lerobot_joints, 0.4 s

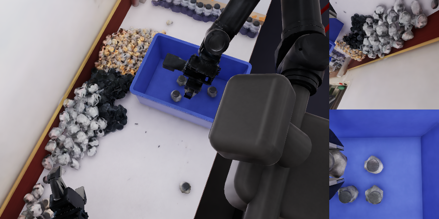R joints 90 -107 -43 -128 -125 14 -50, 255 -275 124, 13 1 -99, -2 -100 -1, 43. L joints -28 70 -46 -107 168 18 23, 472 184 303, 50 -72 -48, 49 -23 84, 105. Camera 166 212 1195, 13 -33 -93, -93 -37 0
{"right_j1.pos": 89.8, "right_j2.pos": -106.9, "right_j3.pos": -42.9, "right_j4.pos": -127.8, "right_j5.pos": -125.1, "right_j6.pos": 13.9, "right_j7.pos": -49.8, "right_grip.pos": 41, "left_j1.pos": -27.7, "left_j2.pos": 69.6, "left_j3.pos": -46.0, "left_j4.pos": -107.0, "left_j5.pos": 168.0, "left_j6.pos": 18.3, "left_j7.pos": 22.5, "left_grip.pos": 99}

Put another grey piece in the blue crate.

{"right_j1.pos": 98.7, "right_j2.pos": -118.9, "right_j3.pos": -38.2, "right_j4.pos": -117.6, "right_j5.pos": -123.3, "right_j6.pos": 3.1, "right_j7.pos": -42.4, "right_grip.pos": 24, "left_j1.pos": -27.7, "left_j2.pos": 69.6, "left_j3.pos": -46.0, "left_j4.pos": -107.0, "left_j5.pos": 168.0, "left_j6.pos": 18.3, "left_j7.pos": 22.5, "left_grip.pos": 99}
